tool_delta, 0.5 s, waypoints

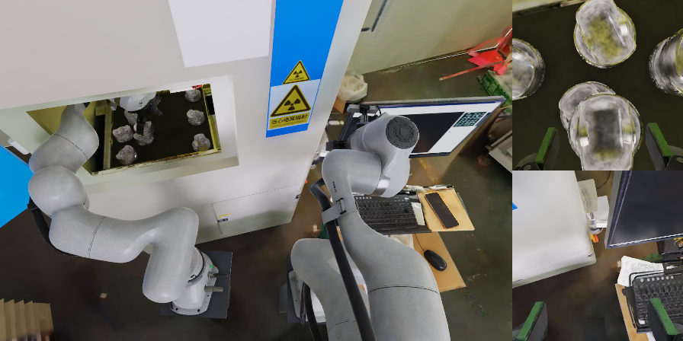R 309 739 489, 1 89 46, 100 0 -2, 86. L -481 961 743, -35 94 -3, -7 1 100, 78. Camera 1365, 2 88 48, 100 -2 0

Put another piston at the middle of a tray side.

L499503502500499499499
